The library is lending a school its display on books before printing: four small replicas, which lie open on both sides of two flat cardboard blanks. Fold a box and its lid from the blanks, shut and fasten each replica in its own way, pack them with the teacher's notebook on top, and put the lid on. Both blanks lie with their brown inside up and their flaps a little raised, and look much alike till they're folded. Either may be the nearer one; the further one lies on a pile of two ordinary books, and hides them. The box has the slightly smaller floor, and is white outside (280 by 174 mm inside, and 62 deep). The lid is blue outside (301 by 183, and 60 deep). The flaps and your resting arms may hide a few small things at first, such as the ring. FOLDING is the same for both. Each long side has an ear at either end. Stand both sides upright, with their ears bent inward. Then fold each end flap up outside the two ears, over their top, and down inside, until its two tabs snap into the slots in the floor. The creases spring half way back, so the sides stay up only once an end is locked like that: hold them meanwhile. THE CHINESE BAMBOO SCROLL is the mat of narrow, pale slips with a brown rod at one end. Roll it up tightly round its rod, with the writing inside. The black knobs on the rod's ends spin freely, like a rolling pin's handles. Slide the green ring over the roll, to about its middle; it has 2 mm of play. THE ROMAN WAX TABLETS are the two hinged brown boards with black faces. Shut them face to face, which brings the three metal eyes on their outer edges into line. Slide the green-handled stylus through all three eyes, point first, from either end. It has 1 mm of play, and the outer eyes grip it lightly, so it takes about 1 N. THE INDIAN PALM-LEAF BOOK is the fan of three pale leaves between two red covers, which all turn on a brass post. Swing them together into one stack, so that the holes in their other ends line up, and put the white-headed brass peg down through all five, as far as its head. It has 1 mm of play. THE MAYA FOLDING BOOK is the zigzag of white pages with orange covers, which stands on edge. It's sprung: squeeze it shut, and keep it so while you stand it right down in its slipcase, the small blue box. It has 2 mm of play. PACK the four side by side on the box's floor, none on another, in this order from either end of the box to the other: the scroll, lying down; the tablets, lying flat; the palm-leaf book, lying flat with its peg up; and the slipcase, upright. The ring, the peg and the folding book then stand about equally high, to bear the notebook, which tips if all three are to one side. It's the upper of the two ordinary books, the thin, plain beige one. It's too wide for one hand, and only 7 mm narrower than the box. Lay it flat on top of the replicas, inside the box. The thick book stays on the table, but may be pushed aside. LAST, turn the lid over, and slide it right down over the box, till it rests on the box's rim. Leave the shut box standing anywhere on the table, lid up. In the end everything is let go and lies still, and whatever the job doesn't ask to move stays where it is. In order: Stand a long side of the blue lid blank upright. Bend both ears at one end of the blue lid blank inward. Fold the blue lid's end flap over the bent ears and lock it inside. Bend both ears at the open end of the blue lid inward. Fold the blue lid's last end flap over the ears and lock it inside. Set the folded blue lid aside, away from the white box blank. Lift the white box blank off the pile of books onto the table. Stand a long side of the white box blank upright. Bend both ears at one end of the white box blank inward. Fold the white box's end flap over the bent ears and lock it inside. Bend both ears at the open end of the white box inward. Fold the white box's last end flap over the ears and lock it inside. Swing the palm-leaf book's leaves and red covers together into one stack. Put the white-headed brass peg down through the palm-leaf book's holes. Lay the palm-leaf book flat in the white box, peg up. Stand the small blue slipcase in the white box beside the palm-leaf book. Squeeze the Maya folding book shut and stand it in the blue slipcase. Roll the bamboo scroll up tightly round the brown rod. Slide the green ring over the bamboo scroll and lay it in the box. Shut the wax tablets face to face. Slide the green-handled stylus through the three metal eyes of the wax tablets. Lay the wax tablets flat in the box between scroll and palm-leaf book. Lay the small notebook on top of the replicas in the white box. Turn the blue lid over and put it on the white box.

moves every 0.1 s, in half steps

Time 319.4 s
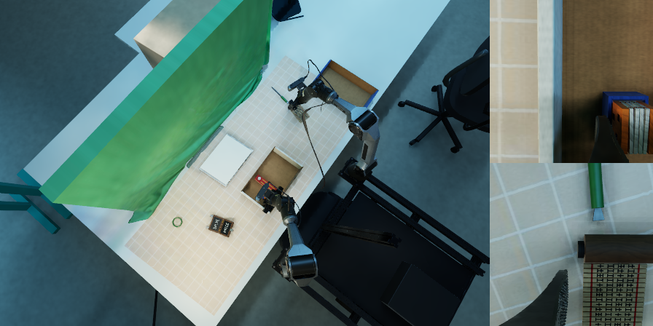C578 R571787398488597519581498559093 L529795270477596515559502581035

L501434502
L479420495514496501500
L456406487526488504500
L433426480526486510500
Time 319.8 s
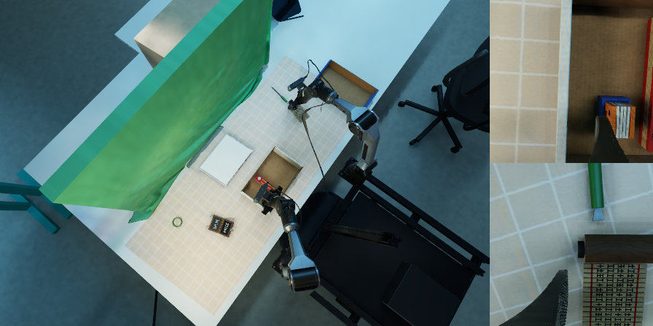C578 R571787398488597519581498559093 L524781269475594522555495584035

L422456475521488515500
L420480473514492518500
L415490476512494519500
L413492477512494519500
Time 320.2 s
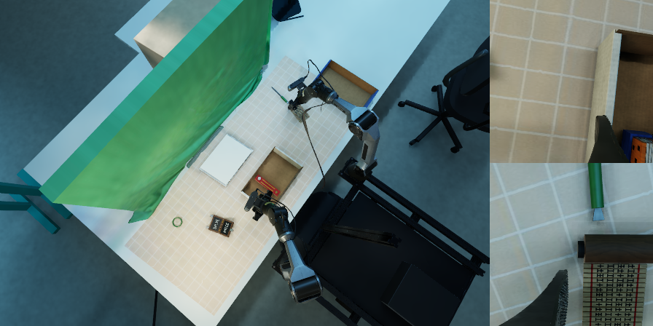C578 R571787398488597519581498559093 L511777264465590526548493588035

L413494477512494519500
L415496478510494519507
L415494478508494518507
L415494478507496520500
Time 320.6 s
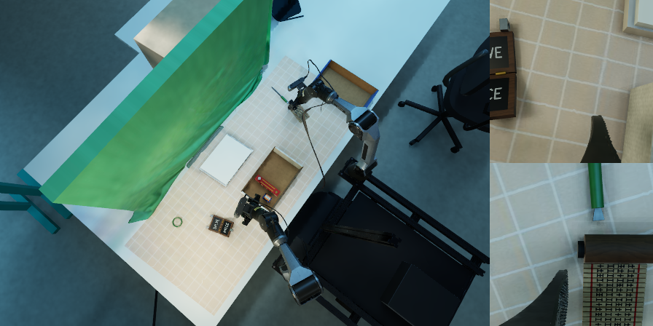C578 R571787398488597519581498559093 L496776260455585528542492590042

L415498478506496520506
L415502478504498517505
L417504478503498515500
L417506478503498515506
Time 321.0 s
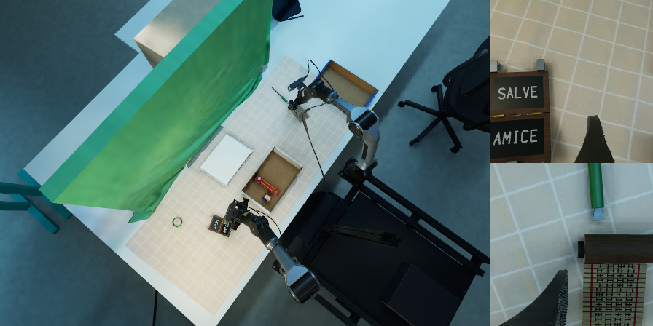C578 R571787398488597519581498559093 L484776256448580528539493592046

L414504479502498517506
L413500483502500517500
L411496485504500517505
L411494485505500515505
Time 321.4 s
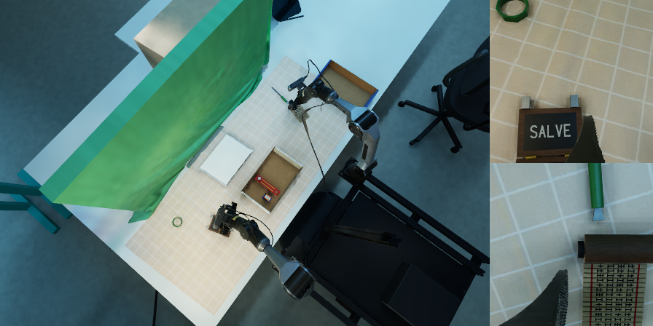C578 R571787398488597519581498559093 L468777251440575526536496593055

L411494485505502515500
L411494485505504515506
L411494485502506517505
L413494485502506517500
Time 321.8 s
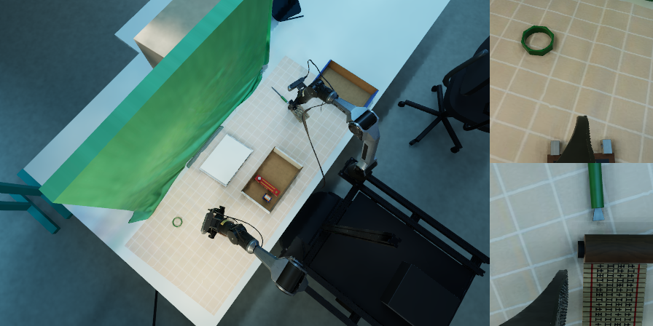C578 R571787398488597519581498559093 L454777246434571527534497594061

L413496485502506517505
L413498485503508515505
L413498485503508515500
L415508486501510513500
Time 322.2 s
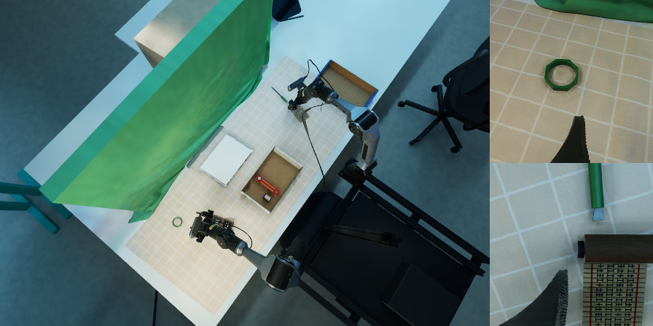C578 R571787398488597519581498559093 L440778242430566528536499593065

L417518486502510511500
L423522488502512509500
L446516493501510506500
L459518498501508502500
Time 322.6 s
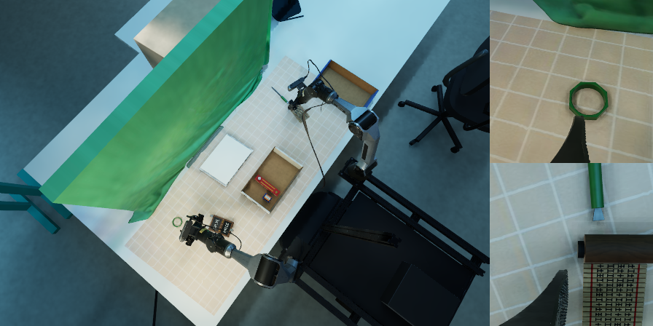C578 R571787398488597519581498559093 L428782239428563529539502592065

L469520501500504498500
L471522501
L475520500
L480518499
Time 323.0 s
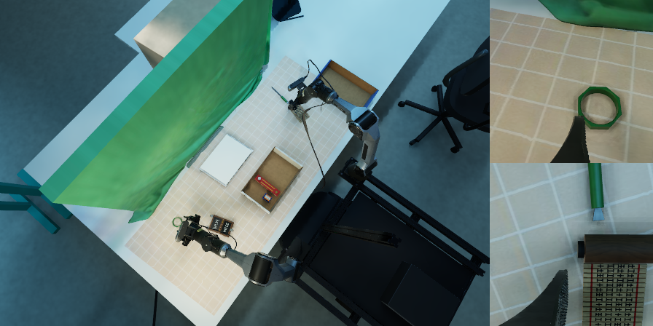C578 R571787398488597519581498559093 L424786238428563529539502592065

L483514502
L487512503502502500500
L487510503
L485508503502500500500
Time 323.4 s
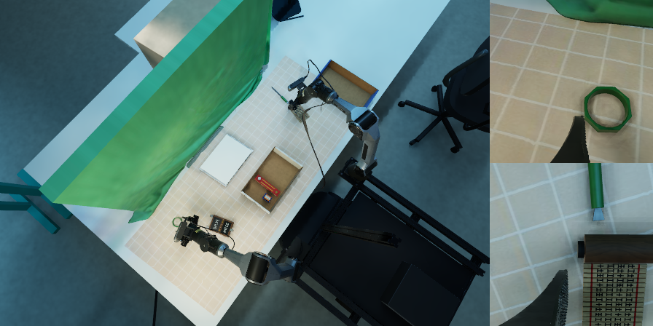C578 R571787398488597519581498559093 L422789237429564529539501592065

L485508503
L491504504
L495500505
L497498505
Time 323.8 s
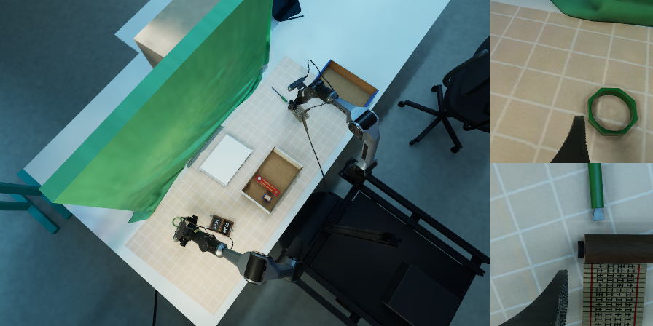C578 R571787398488597519581498559093 L421790237429564529538501592065

L497496505
L497498505
L497498505
L499498504
hold
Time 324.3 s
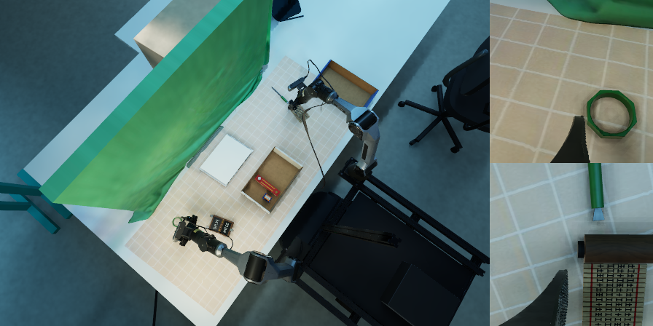C578 R571787398488597519581498559093 L420790238429564529539501592065

hold
hold
hold
R497528505 L498504500496498499500
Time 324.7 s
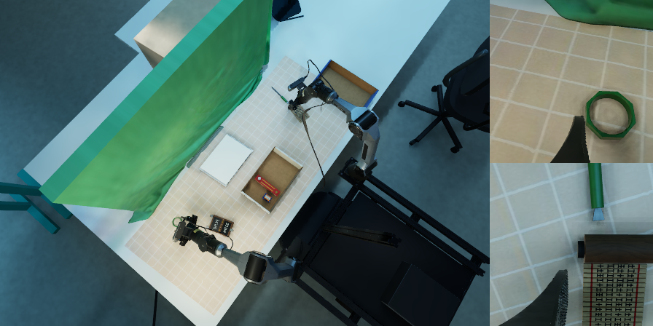C578 R571787398488597519581499559093 L420790238429564530539501592065

R495556513500502500500 L496506501492496498500
R493580519 L494510501488494497500
R495594519 L494512499487494495500
R499576512 L498516500490494498500
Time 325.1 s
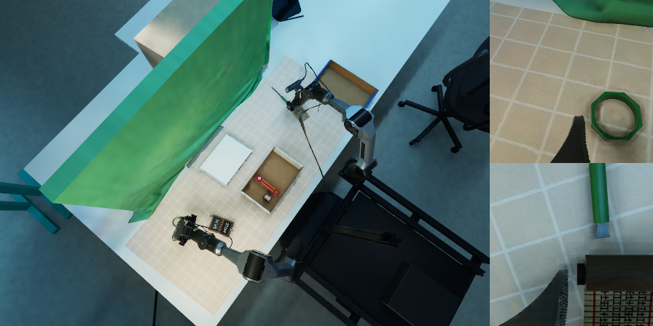C578 R570797401487597520581499558093 L419791237428565526536504593065

R501546506 L498512500494496499500
R502522500 L500506500
R502510499
R502510499
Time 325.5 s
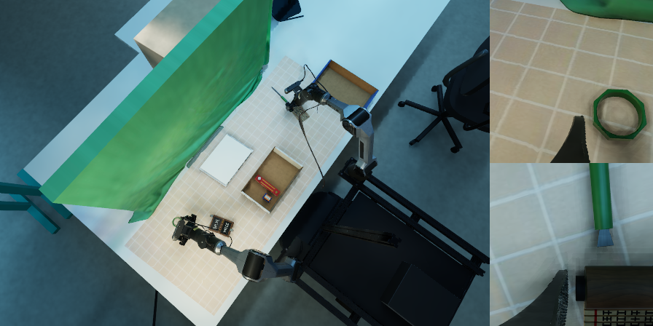C578 R570800402487597520582499558093 L419792237428565524536504593065

R502510499
R502510499
R503510497
R503508497
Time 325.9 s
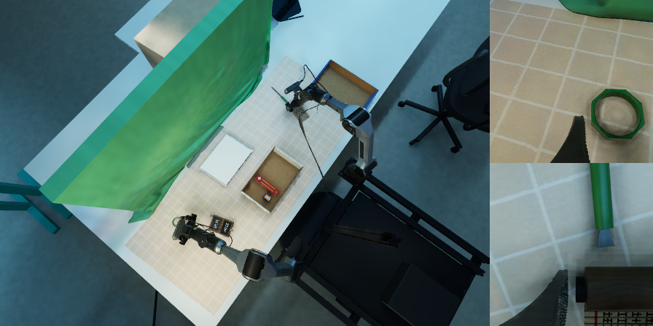C578 R570801401488597520582499558093 L419792238428566524536505593065

R502504499
hold
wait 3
R502500499500502502500 L498502501503502503500
R502502499 L494504501506506501500
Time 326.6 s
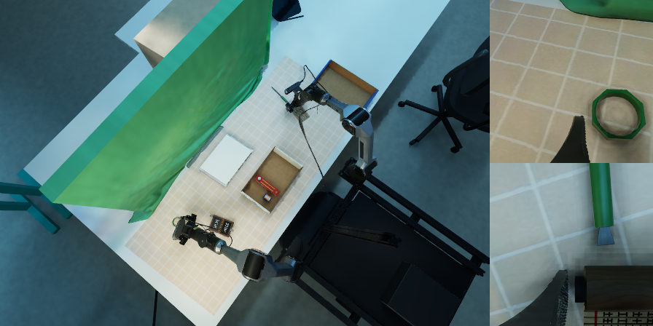C578 R570802401488597519582499558093 L419792238428566524535505593065

L496506501504504507500
R498498500500500502460 L498508501508504510500
R496496499500500502460 L496508501511504513500
R496496499500500502460 L494510499515504514500
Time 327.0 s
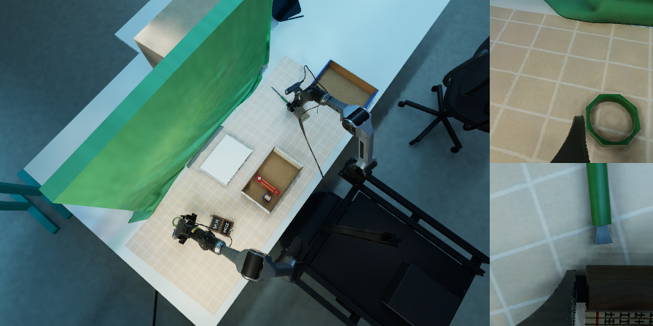C578 R571802401488597519582499557082 L419793239427562529539503592065

R498496500500500502460 L493514494515504514500
R498500500500500502460 L496510493510502509500
R498502500 L499506496505502505500
R510502482 L501504496
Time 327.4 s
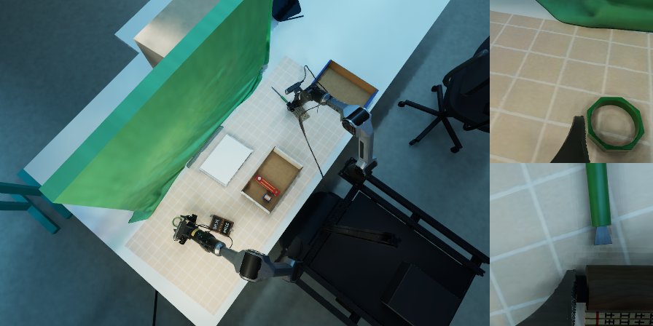C578 R571802401487597519582499557082 L418794239425558533540501591065

R523504464 L501504496
R533504448 L501504494
R536504443 L501504494
R537504441 L501504496
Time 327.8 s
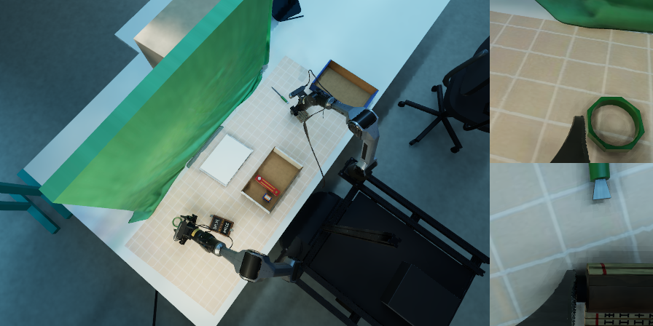C578 R576802395486597520582500557082 L418794239425558533541500591065

R537504439 L501504496
R537504439
R535504439
R535506439
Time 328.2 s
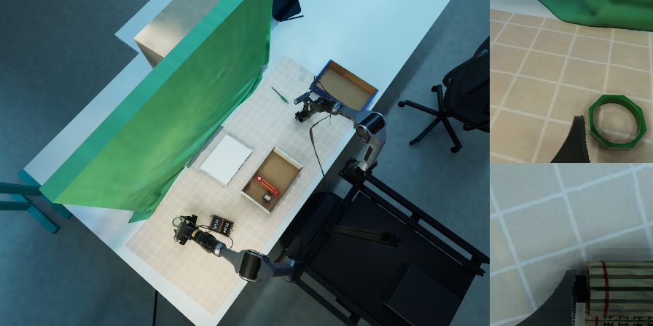C578 R582801386486597520582500557082 L418794239425557533540500592065

R535506439
R537506439
R538506437
R527506455
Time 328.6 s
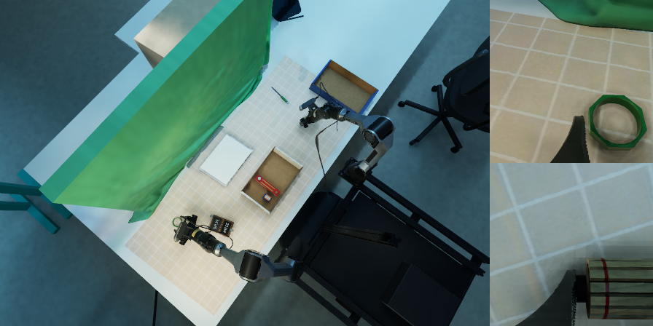C578 R588802377486597520583500556082 L418794239425557533540500592065

R515506473
R502498492502498499516
R499500494502498499516
R499500494500498498514
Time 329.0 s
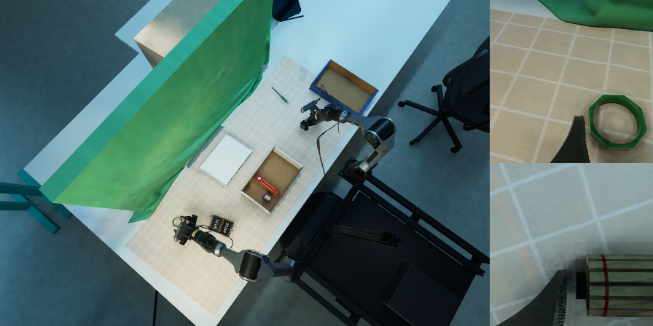C578 R589802375487597519583500556096 L418794239425557533540500592065

R499498496
R498496500
hold
hold
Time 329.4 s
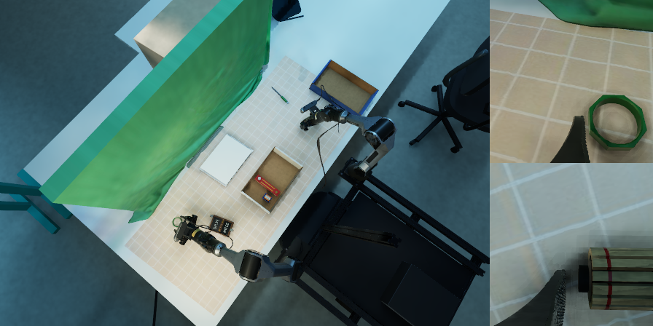C578 R589802375487597519583500556096 L418794239425557533540500592065

hold
hold
R500470498
R500446500
R498438501
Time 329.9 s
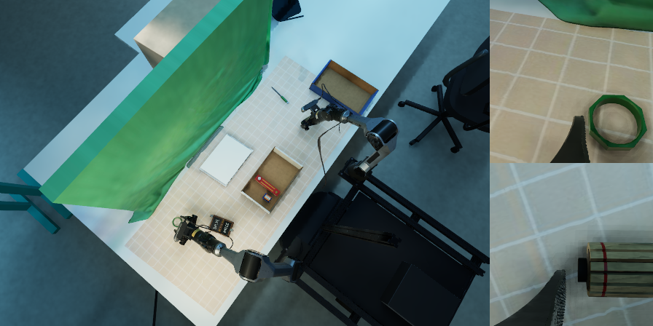C578 R589797375487597519583499556096 L418794239425557533540500592065

R499456504499484498500
R503476505497468495500
R505486505496454493500
R507490506496452493500
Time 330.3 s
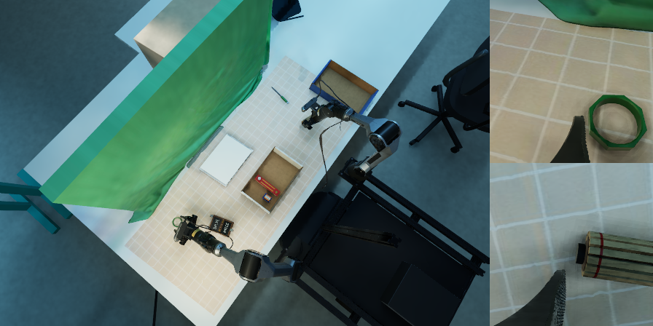C578 R590793375488598517573497568096 L418794239425557533540500592065

R504492507495450495500
R504494507495450495500
R506496508493450496500
R507500506492450498500
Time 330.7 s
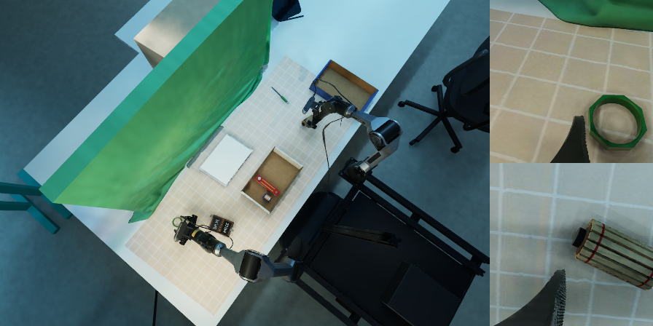C578 R591791376487598511548496588096 L418794239425557533540500592065

R507502506490450500491
R507502506492450500491
R507502506491450502488
R507502506491450502493
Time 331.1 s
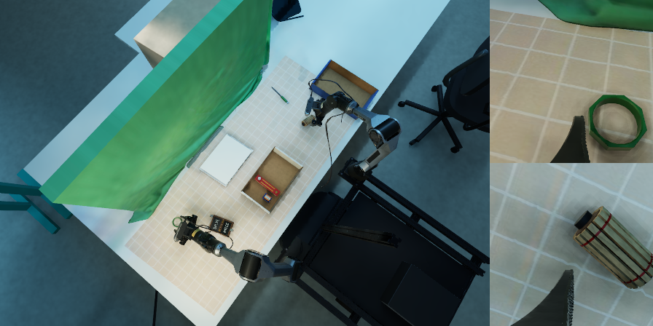C578 R592790377485599504521499598084 L418794239425557533540500592065

R505502505491450504490
R505502505490450506493
R507502506492450508491
R507504506491450510494
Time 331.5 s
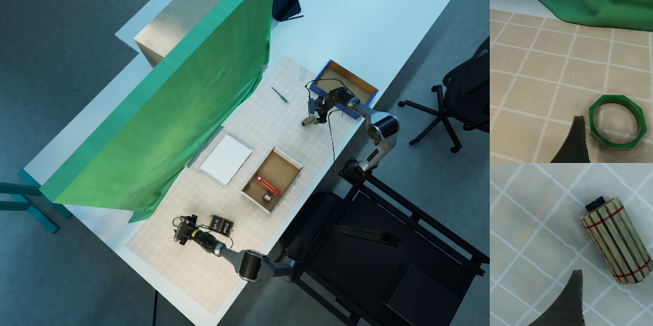C578 R594790378483598496492502600072 L418794239425557533540500592065

R505504505493452513490
R505504505492452515493
R505504505492452515491
R505504505492450517494
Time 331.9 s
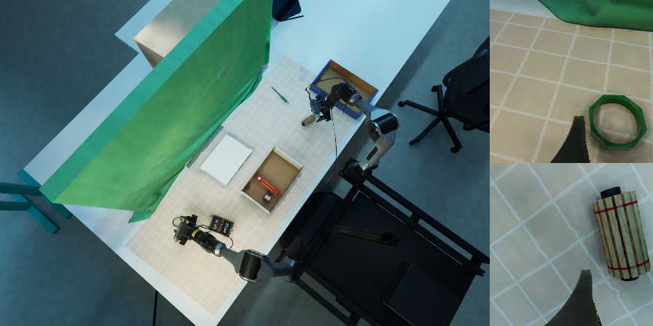C578 R595790379479597489465503594061 L418794239425557533540500592065

R505504503493452519500
R505504503493452521500
R501504502494468515500
R498504501496484509500
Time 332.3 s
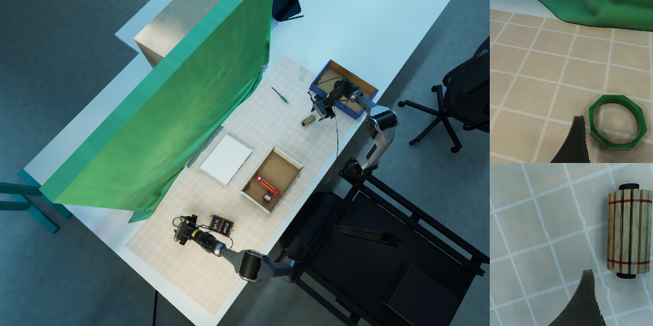C578 R596790380475595482444501583060 L418794239425557533540500592065

R496504499495496505500
R496504499495500505500
R496504501495500505500
R496504501495500503500
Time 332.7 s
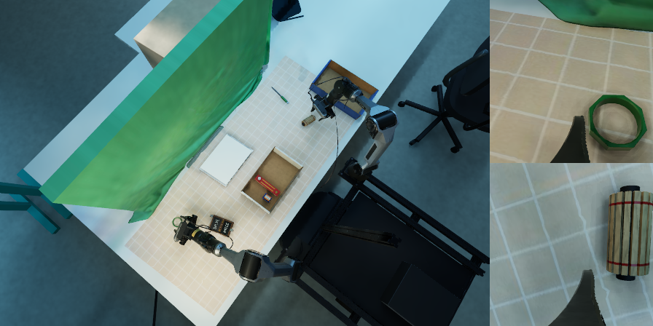C578 R596790380474595481443501582060 L418794239425557533540500592065

hold
hold
hold
hold
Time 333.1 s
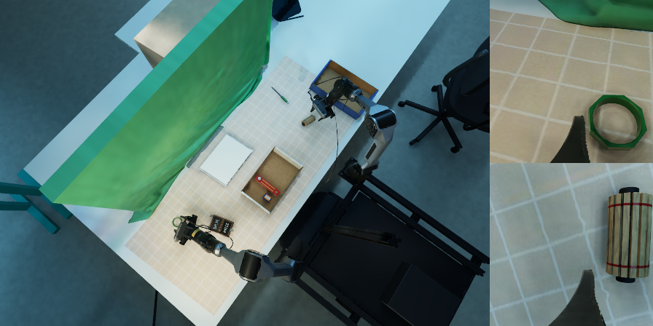C578 R596790380474594479443502582060 L418794239425557533540500592065

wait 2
R494520501500502500500 L493508502
R487538501500506500500 L486518505
R484552500502508500500 L480524507
R481560495502508500500 L473520510
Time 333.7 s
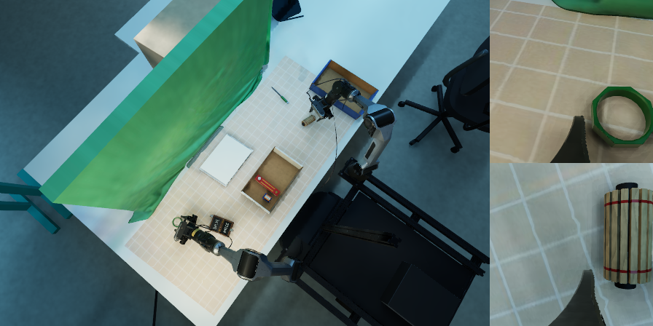C578 R595795380472594480445502584060 L417799239426559532540500592065

R483550492 L473516510
R486538490 L472516512
R491522494 L479506509
R495514495 L486498507
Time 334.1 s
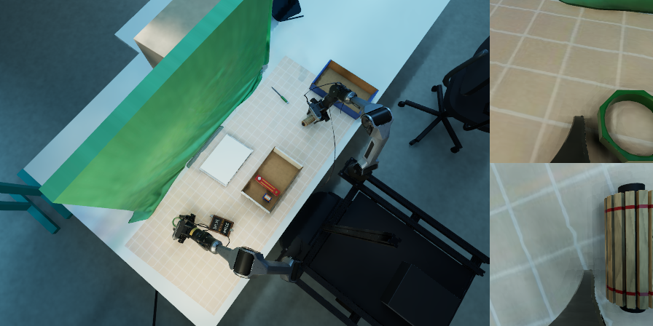C578 R593800380472594481447501585060 L414803239426559533540500592065

R495508495500500498485 L490492506501500504495
R498508493500498498485 L493492504501500502495
R498506493500500498492 L493492504
R498506493 L493492504
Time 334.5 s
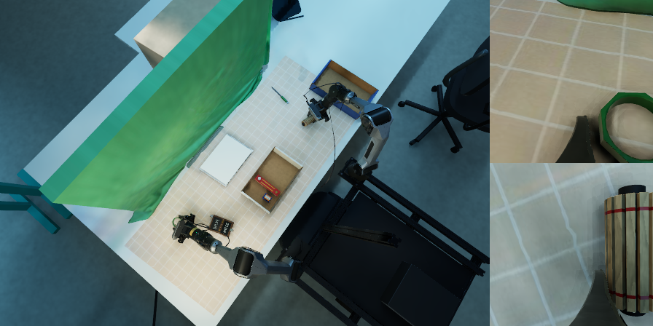C578 R593801380472594481447501585045 L414802240425558532540500592061

R499506496 L495494503
R500504498 L498496501
R500500498500500500485 L500498502500500502494
R500500498500500500485 L500498502500500502494
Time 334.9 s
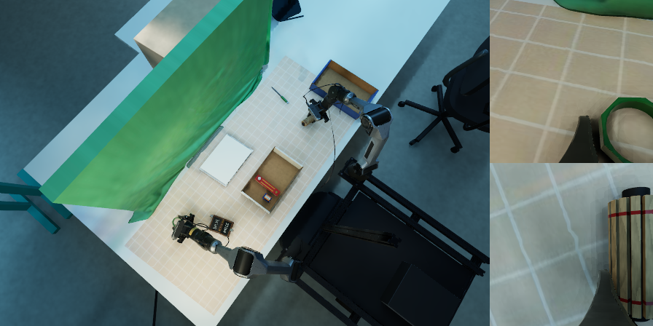C578 R592801379472594481447501585038 L413802240425558532540500592057

R500500500500500500492
R500500500500500500494
R500500500500500500494
R500500500500500500494
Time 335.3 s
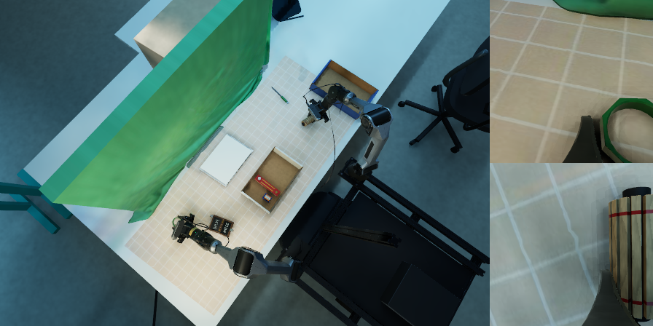C578 R592801379472594481447501585037 L413802240425557532540500592056

R500500500500500500465 L500500500500500500494
L500502500500500500494
hold
hold
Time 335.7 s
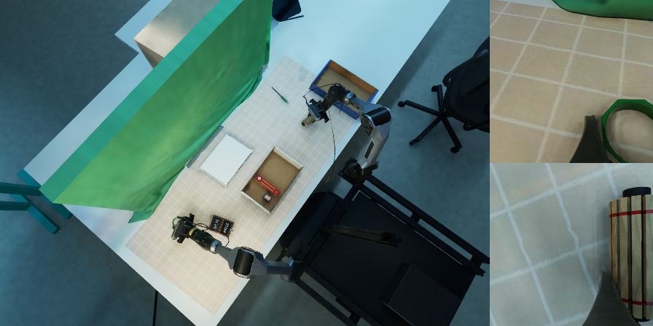C578 R592801379472594481447501585036 L413802240425557532540500592050

hold
hold
L500500500500500500494
L502500500500500498494
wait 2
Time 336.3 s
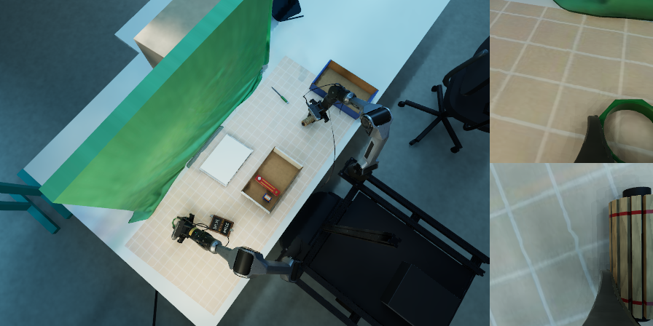C578 R592801379472594481447501585036 L413802240425557532540500592046

hold
hold
R500470500507500504490 L500500498498500500460
R500440500515500508490 L500500498498500500460
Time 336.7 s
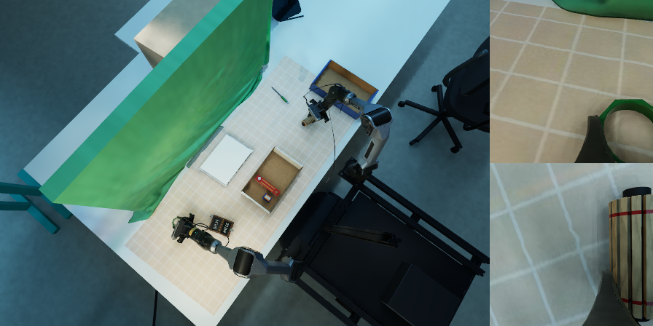C578 R592800379472594482447500585036 L413802240425557533540500592046

R500414502522500509490 L500500498498500500460
R499426506519500509490
R496426501518504510490
R495422497518506512490
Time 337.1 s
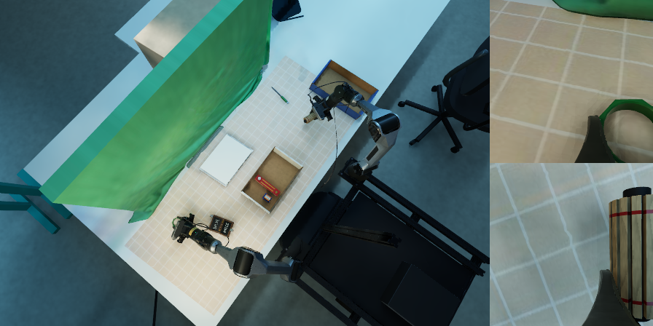C578 R592789379468594492447489584036 L413802240425557533540500592046

R492408492521510515490
R474398469519514523490 L500476498
R458396445514518528490 L500450498
R447422428506514528490 L506426499503500505490
